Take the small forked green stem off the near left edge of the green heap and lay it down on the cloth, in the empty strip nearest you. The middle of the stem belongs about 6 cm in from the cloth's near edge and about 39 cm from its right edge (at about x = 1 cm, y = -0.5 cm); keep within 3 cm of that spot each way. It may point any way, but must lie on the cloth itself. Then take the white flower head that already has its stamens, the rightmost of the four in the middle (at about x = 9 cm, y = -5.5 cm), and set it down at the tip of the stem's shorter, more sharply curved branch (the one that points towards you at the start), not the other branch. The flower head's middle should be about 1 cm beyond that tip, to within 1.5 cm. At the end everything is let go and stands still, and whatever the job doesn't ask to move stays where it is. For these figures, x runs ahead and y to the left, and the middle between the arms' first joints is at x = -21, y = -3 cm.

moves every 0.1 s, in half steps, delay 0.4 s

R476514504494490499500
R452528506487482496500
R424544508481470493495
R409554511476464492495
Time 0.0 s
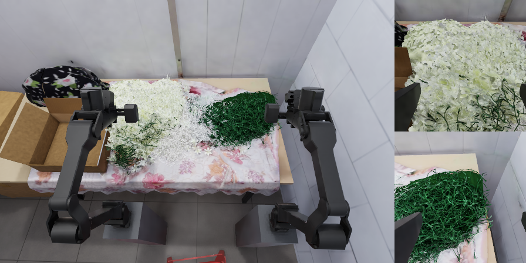C561 R577667368504564577600500495087 L422668372504565576600498497087

R401564512472462492491
R399564513472460492493
R399566513472460490489
R400566510474460490494
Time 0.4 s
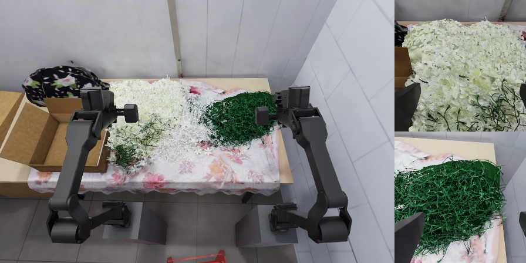C561 R569672369497570572600498506083 L422668372504565576600498497087

R407568511474462492489
R411566511475462494495
R430552507479470493494
R446540505485476494500
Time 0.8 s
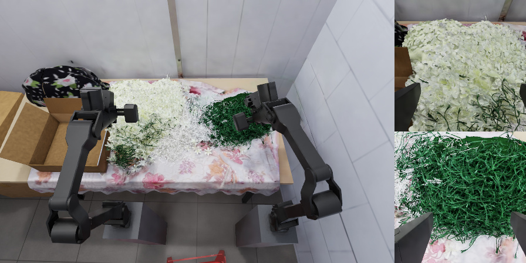C561 R546687372483584552593495537064 L422668372504565576600498497087

R474520504493488497500
R490506502
hold
hold
